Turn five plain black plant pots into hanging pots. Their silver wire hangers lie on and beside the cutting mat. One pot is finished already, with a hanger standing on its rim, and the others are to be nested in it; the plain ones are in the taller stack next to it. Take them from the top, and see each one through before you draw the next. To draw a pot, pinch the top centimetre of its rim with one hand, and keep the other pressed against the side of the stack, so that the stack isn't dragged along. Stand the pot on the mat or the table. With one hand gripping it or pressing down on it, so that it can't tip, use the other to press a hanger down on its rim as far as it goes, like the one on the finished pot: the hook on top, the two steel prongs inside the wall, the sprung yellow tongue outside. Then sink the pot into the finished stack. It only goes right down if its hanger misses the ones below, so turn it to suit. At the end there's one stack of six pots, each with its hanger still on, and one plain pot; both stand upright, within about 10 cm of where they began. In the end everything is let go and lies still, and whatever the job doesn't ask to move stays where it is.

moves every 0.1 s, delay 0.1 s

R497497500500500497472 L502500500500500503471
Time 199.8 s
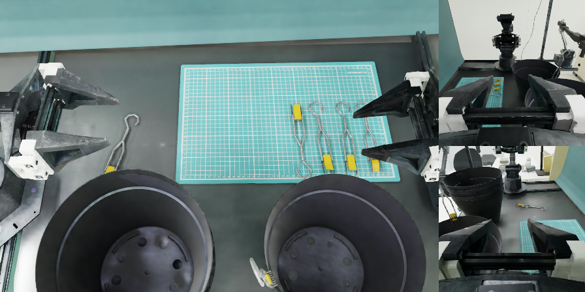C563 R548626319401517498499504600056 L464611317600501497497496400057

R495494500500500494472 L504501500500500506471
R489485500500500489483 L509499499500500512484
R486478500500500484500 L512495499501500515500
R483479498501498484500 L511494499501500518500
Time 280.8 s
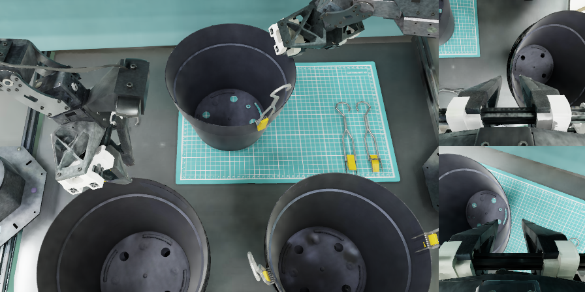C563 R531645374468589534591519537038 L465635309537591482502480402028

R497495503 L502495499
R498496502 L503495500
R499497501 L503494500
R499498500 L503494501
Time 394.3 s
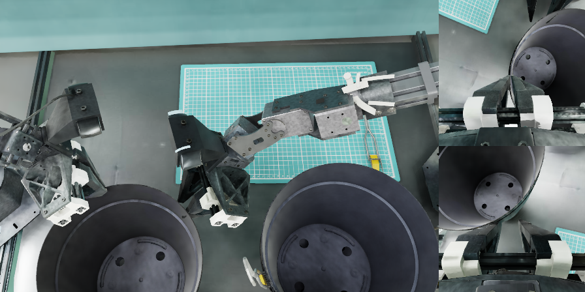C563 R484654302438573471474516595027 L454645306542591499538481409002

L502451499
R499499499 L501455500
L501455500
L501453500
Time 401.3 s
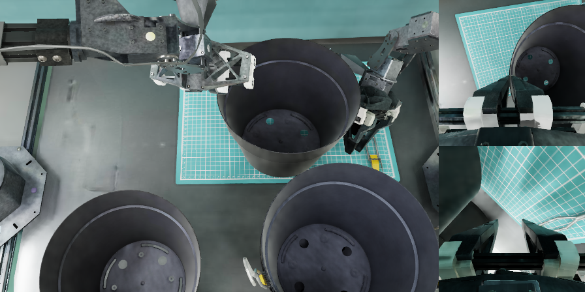C563 R564681340473576441573556540038 L499641352526590535596480480001

R522503497495507484500 L500512503
R521504497494508483500 L498512502
R520503499495509482500 L497513501
R518504500495509481500 L496512500
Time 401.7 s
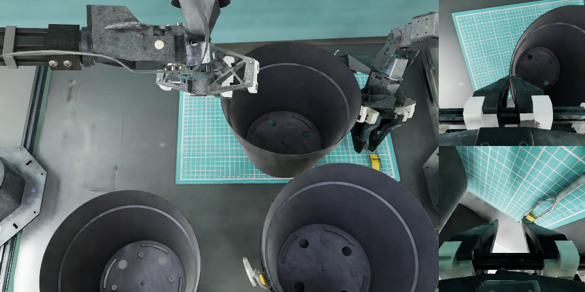C563 R570681340482579441586542529038 L500645352526590536596479481001

R516503502496509482500 L496511500
R512503500496506488500 L496507501
R510503500496506488500 L496505501
R510503502496509485500 L496503501
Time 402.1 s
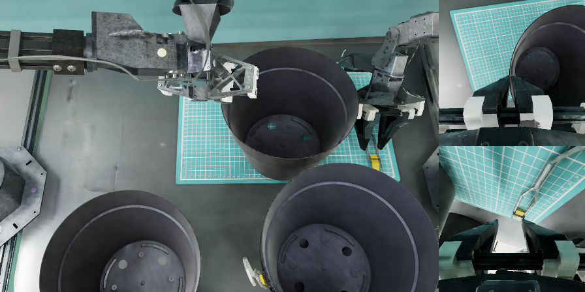C563 R574682342489580441595526518038 L500648352526590536596480481001

R509503503496510482500 L495503500
R508503503497510481500 L496501500
R507503502497508485500 L496501500
R506503499497505489500 L496500501
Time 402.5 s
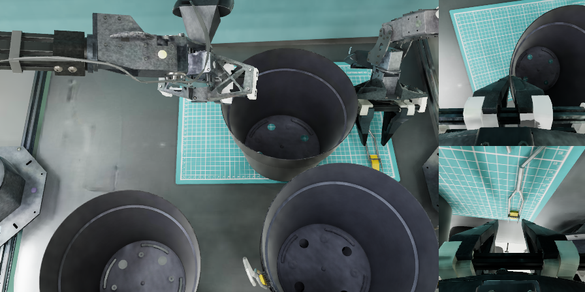C563 R575682344496580441600507504038 L500649352526590536596480481001

R505502497497502494500 L496500501
R505501495497500497500 L496499501
R505501495497499498500 L496499500
R504501495498499498500 L497499500
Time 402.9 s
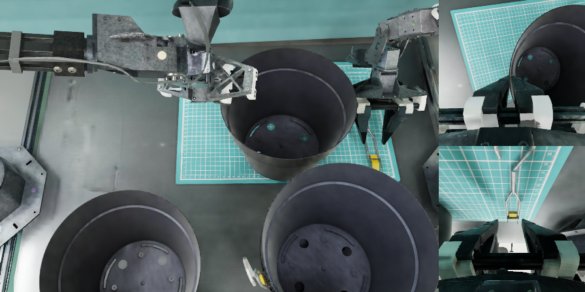C563 R575682345499580440600502500038 L500649353526590536596480481001

R505502495498499498500
R503502496
R503501496
R503501497
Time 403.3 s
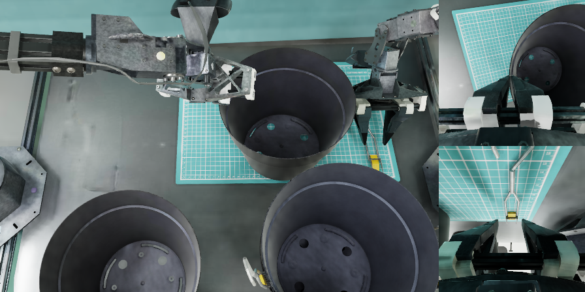C563 R576683345500580440600501501038 L499649353525590536596480481001

R502501497
R502501498
R501500499
R501500500
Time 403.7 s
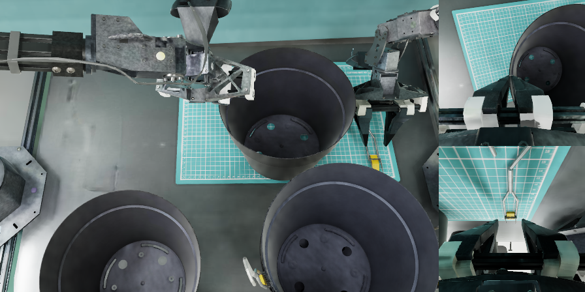C563 R576683344501579439600500501038 L499649353525590536596480482001

L501498500
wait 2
L501498500
R500504500
R499509500 L501498500
R499515501 L501498500
R499517500 L501497500
R499513500 L501496500
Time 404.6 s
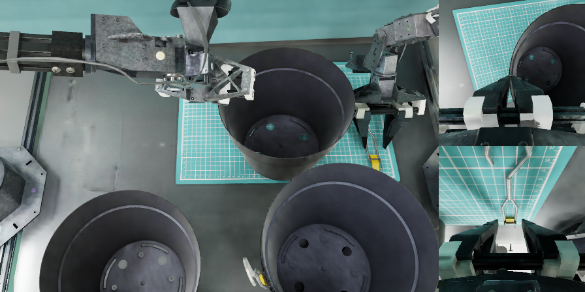C563 R576686344501579439600499501038 L499649353525590536596481482001

R499508500 L501496500
R499503500 L502496500
L502496500
L502497500
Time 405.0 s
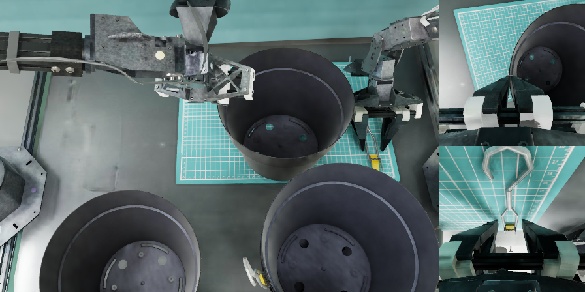C563 R576689344501579439600499500038 L499649352524590536597481482001

L502496500
L502496500
L502497500
L501498500
hold
R499500500499500500462
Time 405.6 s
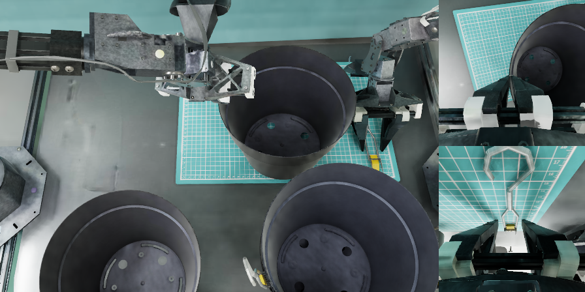C563 R576689344501579439600500501038 L499648353525590536596480482001

R500500500499500500462
R500500500500500500477
R500500501500500500478
R500500501500500500479
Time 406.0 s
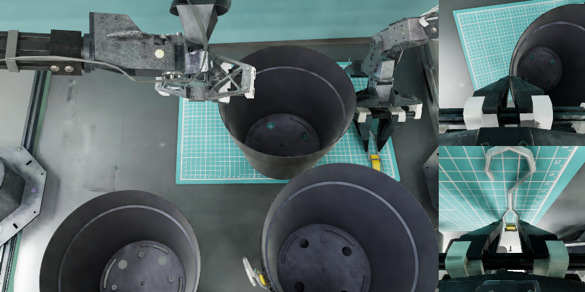C563 R576689344501579439600500501023 L499648353525590536596480482001

R499500501500500500479
R500493502
R500487504
R499475511
R499465518
R499467518501502501490
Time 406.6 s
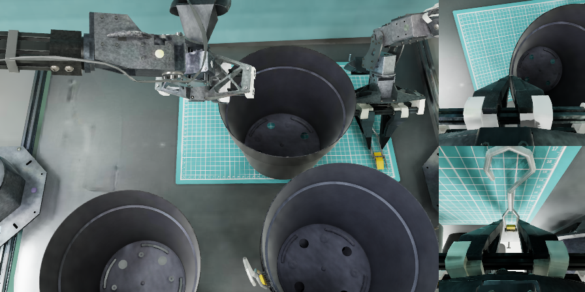C563 R577684345502578437600499502023 L499648353525590536596480482001

R499466519502503501490
R497464521503503500490
R497460522504503500490
R497469518504503500490
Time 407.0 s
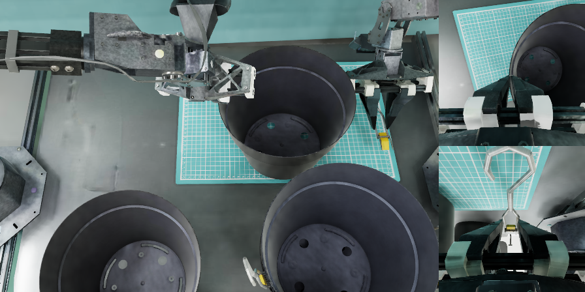C563 R576673350501578437600499500023 L499648353525590536596480482001

R496469518505504499490
R493465519506505499490
R492461521508505499490
R490460521510505498490
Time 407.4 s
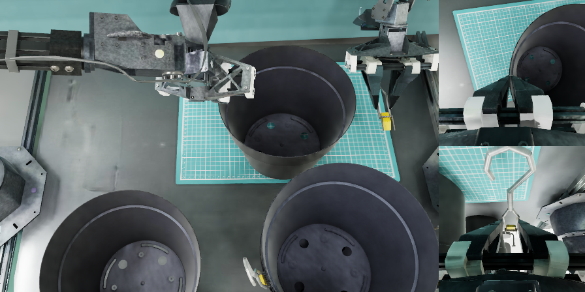C563 R575664354501579439600497497023 L499648353525590536596480482001

R487459520512506497490
R486460519513506497490
R482460517516507496490
R480460517519508495490
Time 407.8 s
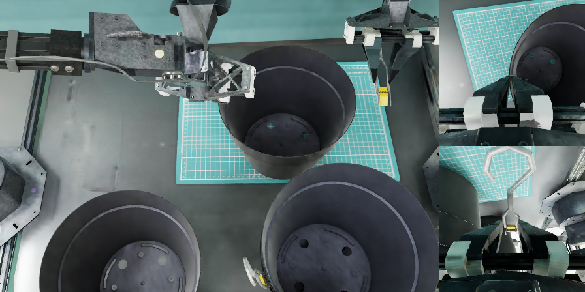C563 R571650361501586450599492488023 L499648353525590536596480482001

R485471512515506497490
R485475510515505497490
R484476511517507495490
R481474511521508494490
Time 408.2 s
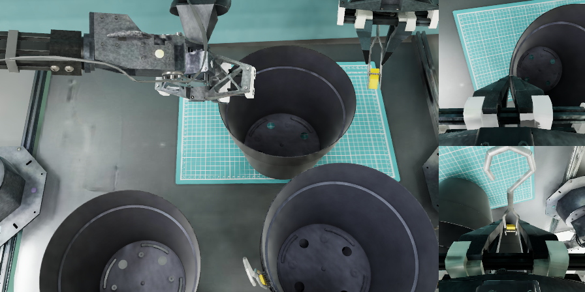C563 R566642365504593464597488479023 L499648353525590536596480482001

R480475509522508495490
R482478509522508495490
R483480510521508496490
R484483509521508496490
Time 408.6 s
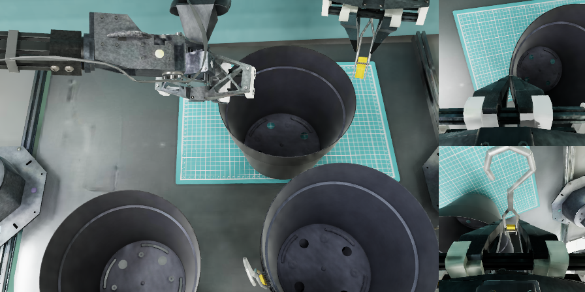C563 R560637367511598485593484467023 L499648353525590536596480482001

R484485509521508495490
R484488509521508495490
R484489509522508494490
R486490510522508494490
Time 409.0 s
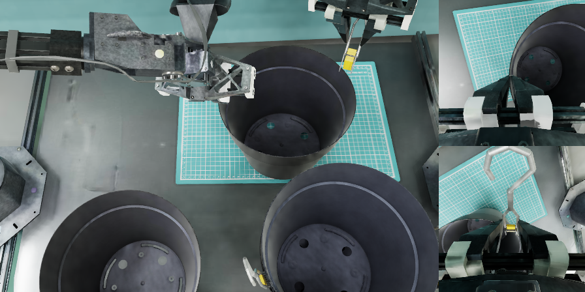C563 R555634368519598506588486454023 L499648353525590536596480482001

R486491509521507494490
R487492508520507495490
R489493508519507496490
R491493507516506497490
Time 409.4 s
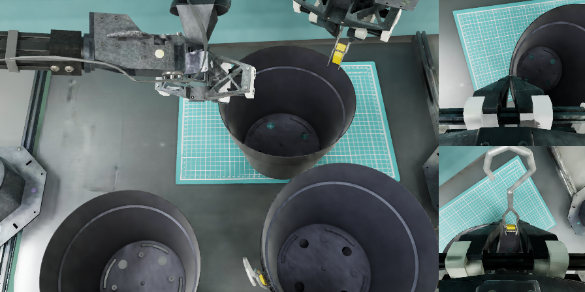C563 R551633370529592525582490444023 L499648353525590536596480482001

R491493508516506497490
R491494508517506496490
R492494506513504498490
R494494505511503499490
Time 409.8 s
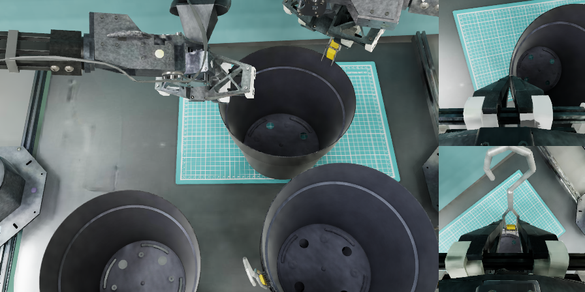C563 R549633371536586537578494438023 L499648353525590536596480482001

R495494505510503499490
R496493504508503500490
R496492504505501501490
R497492504503501502490
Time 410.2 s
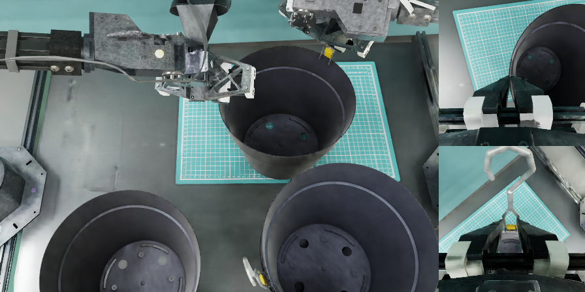C563 R548633372540581543576496436023 L499648353525590536596480482001

R497492504503501502490
R497493504503500502490
R498493504503501502490
R499495503502501502490
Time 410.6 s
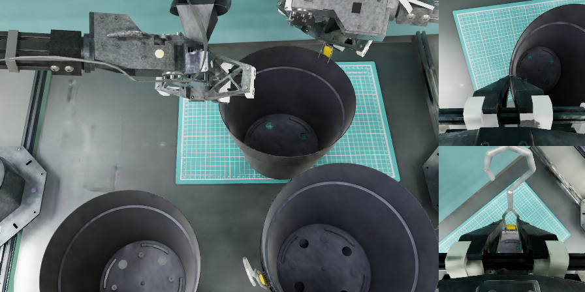C563 R548632372540581544576497435023 L499648353525590536596480482001

R499496502
R499497501
R500498501
hold
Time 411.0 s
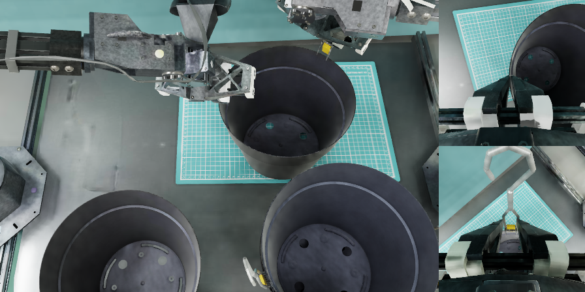C563 R547632373539581545576499435023 L499648353525590536596480482001

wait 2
L500501500501500502500
R501500500 L500501500502500503500
R501501500501500500490 L500501501503499503500
R501504501 L502502499503500503500
R501507500502499500490 L503503499503500503500
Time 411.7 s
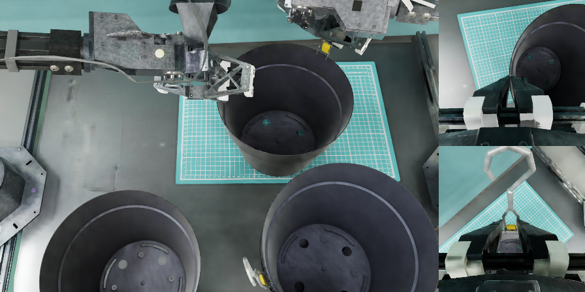C563 R547631373539580545576500435023 L498647353523589539597483482001

R502509500 L502506499502500504500
R503509499502499498490 L502507499501500503500
R502508499 L502507499
R502505498 L503506499
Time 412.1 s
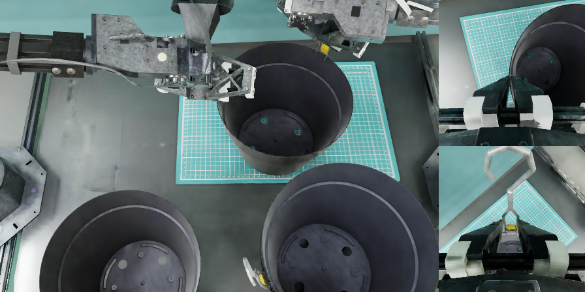C563 R547633373539579547576502435023 L498647353522589541597485481001

R502504498 L503506499
R502503498 L502505499
R502503498 L501503499
R502503498
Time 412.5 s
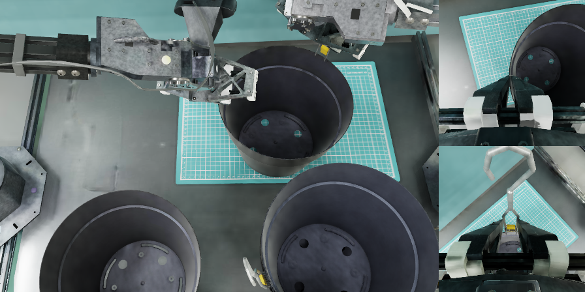C563 R547634373539579547576502435023 L499648353521589541597486481001

R501502498
hold
hold
hold
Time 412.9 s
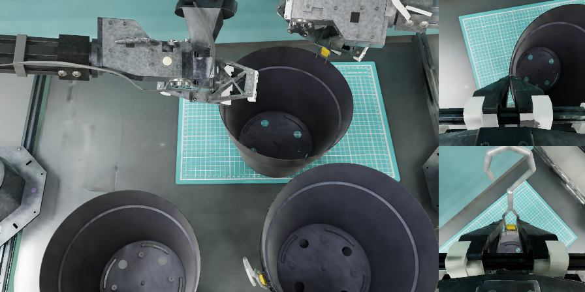C563 R548635373539579547576501435023 L499649353521589541597486481001

hold
R501504501
R500508501499501500490
R499512500
R499514499
R499514499
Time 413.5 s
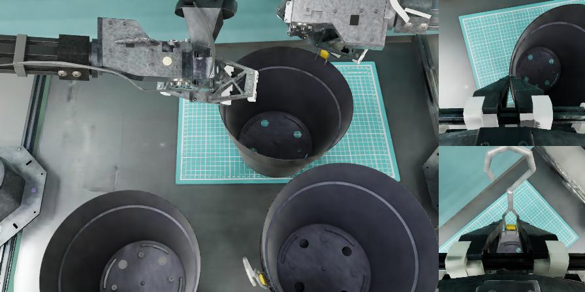C563 R548636373539579547576502435023 L499649353521589541597486481001

R499514499
R498514499
R498514499
R498515498
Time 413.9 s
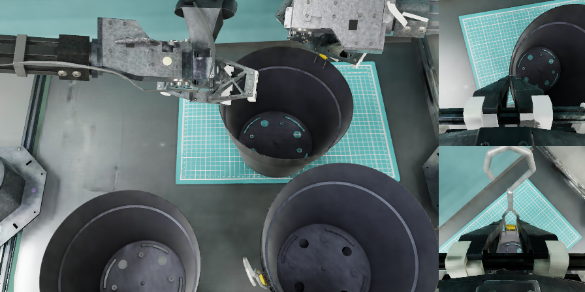C563 R548638373538579548576503435023 L499649353521589541597486481001

R498515497499500497490
R498515496500500496490
R498513497501499495490
R499510497502500495490
